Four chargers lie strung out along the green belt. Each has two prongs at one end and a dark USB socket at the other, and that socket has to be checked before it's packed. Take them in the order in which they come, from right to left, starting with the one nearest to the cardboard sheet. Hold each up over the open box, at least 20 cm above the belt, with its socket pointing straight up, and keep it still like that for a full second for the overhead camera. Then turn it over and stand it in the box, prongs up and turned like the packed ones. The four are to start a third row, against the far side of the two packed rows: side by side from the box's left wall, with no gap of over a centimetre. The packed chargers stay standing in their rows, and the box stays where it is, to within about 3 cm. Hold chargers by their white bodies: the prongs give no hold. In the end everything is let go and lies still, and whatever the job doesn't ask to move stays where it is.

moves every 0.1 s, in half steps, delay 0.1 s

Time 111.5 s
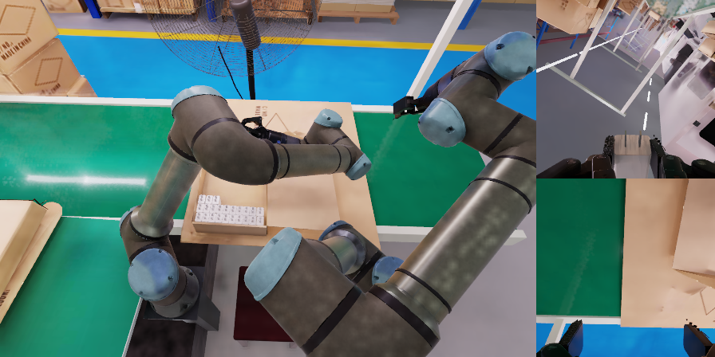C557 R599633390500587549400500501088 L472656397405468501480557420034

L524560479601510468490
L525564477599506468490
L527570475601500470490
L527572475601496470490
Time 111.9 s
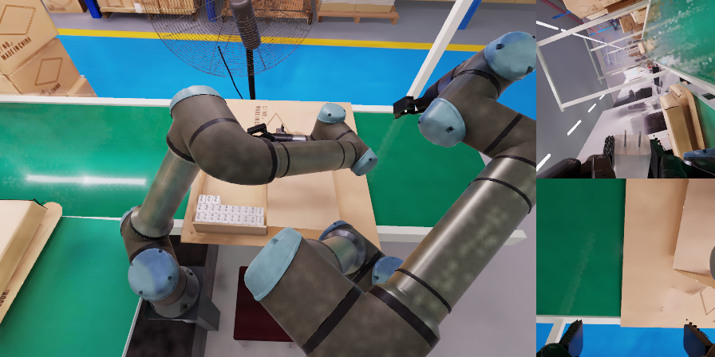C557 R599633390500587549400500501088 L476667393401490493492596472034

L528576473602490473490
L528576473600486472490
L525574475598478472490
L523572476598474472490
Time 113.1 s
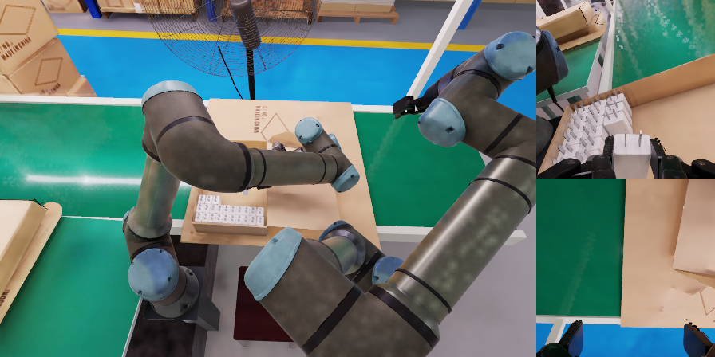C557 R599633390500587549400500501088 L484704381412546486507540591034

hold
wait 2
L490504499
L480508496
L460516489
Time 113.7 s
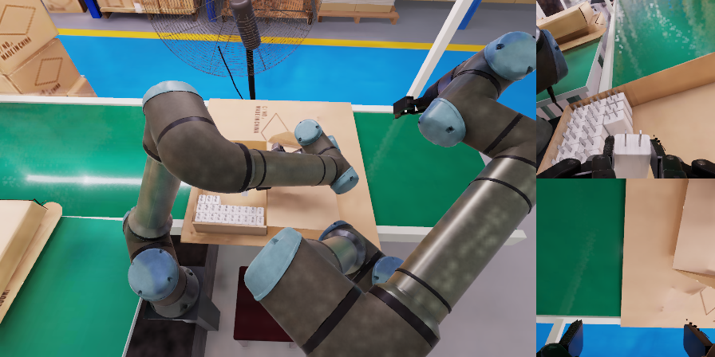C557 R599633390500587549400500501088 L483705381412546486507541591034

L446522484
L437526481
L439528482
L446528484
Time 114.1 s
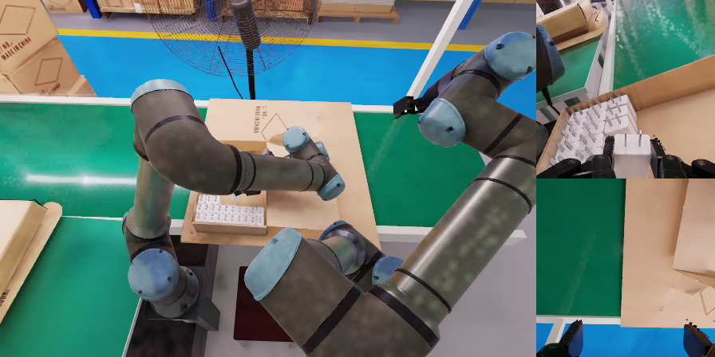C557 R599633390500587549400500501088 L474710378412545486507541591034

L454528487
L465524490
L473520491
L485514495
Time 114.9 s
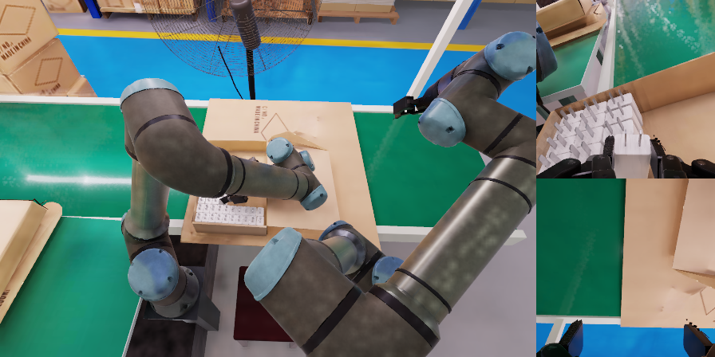C557 R599633390500587549400500501088 L464716375412546486506541591037

L499496502
L499488502
L500482500
L498484493
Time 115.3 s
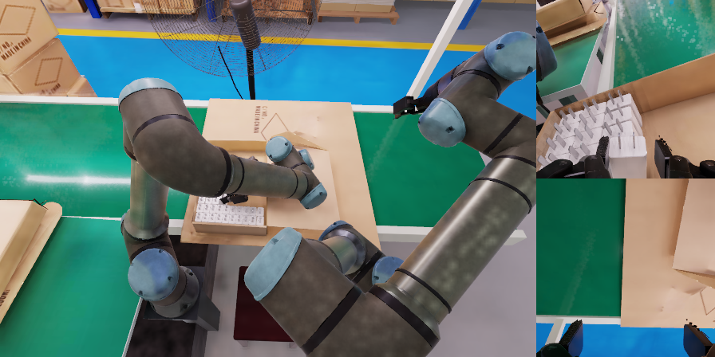C557 R599633390500587549400500501088 L464715375413546485506540591043

L497490484
L497496478
L496496480
L498498487
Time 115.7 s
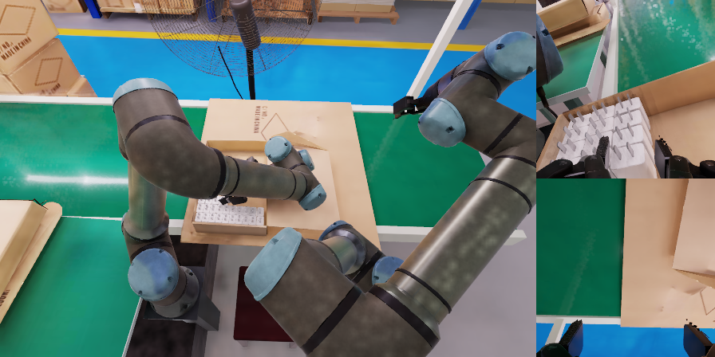C557 R599633390500587549400500501088 L464714373413546485506540591043

L499500496
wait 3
L501490503
L501482504
L516460514
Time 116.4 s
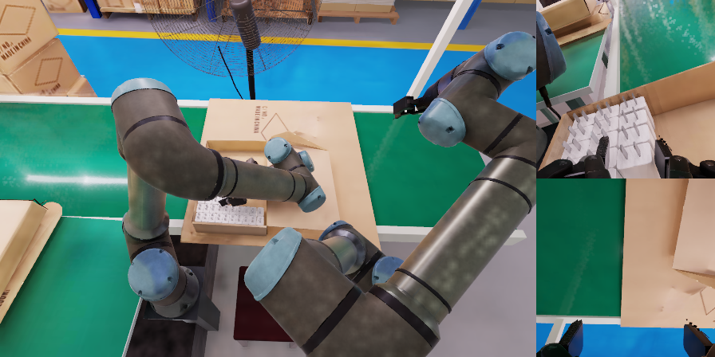C557 R599633390500587549400500501088 L464713372413546485506540591043

L528448522
L561450531500500500540
L577462534500500500540
L586478533500500500540
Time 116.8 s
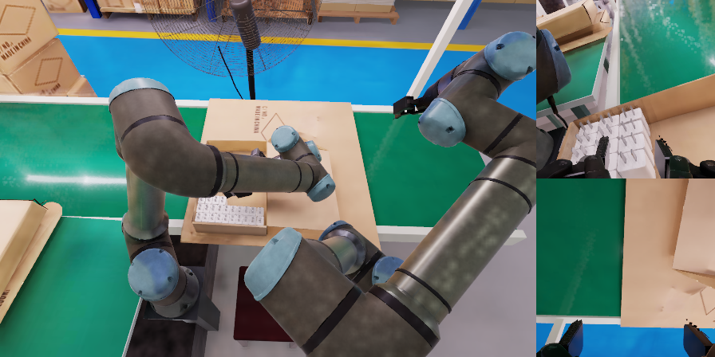C557 R599633390500587549400500501088 L470705376413546485506540591050

L579486529500500500530
L555494518499500502517
L538496513
L515498505
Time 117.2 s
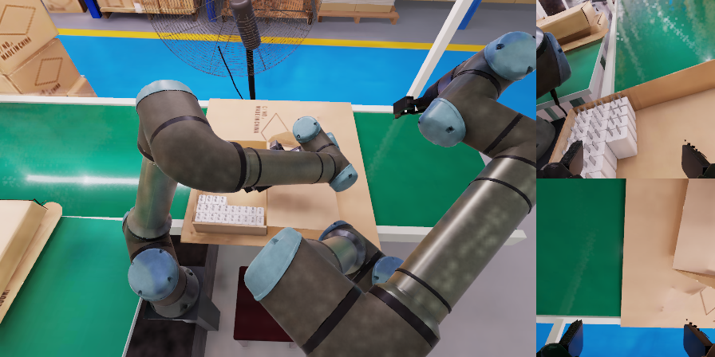C557 R599633390500587549400500501088 L483702381413546485506540591087

L508498503
hold
hold
hold
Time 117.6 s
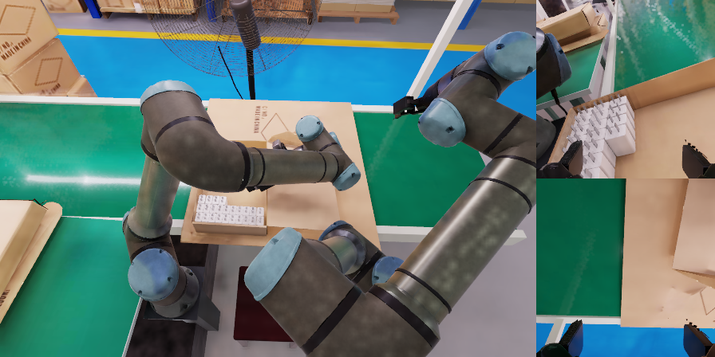C557 R599633390500587549400500501088 L485702381412546485506541591087

hold
hold
hold
hold
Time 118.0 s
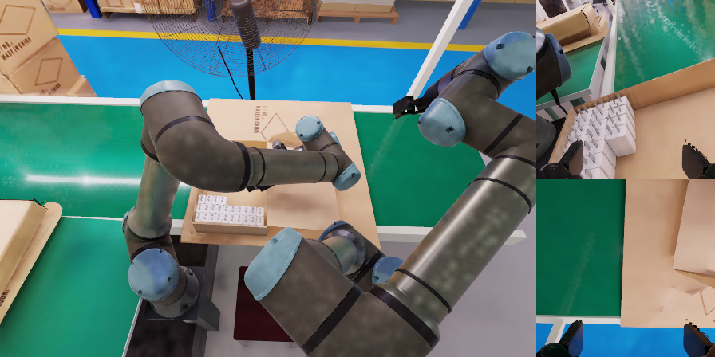C557 R599633390500587549400500501088 L485702381412546485506541591087

hold
hold
hold
hold
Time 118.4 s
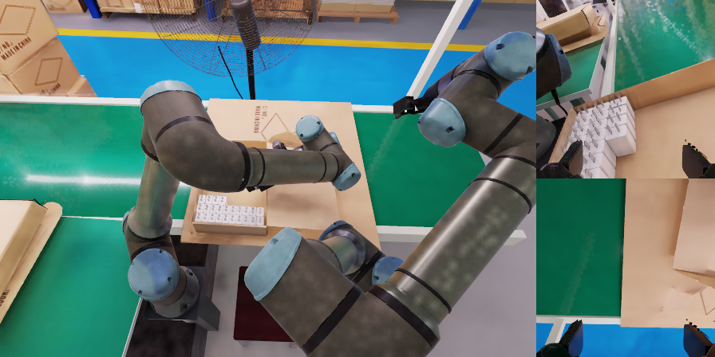C557 R599633390500587549400500501088 L485702381412546485506541591087

hold
hold
hold
hold
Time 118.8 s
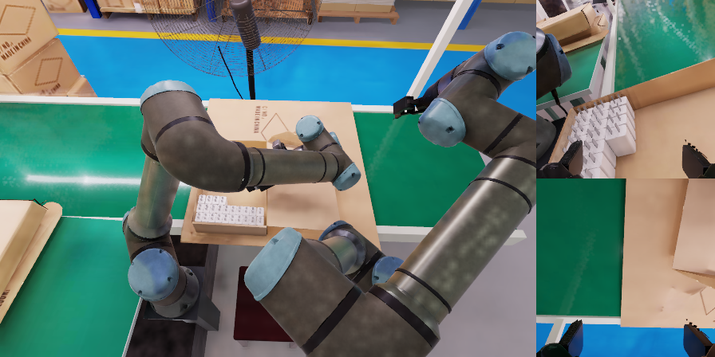C557 R599633390500587549400500501088 L485702381412546485506541591087

done
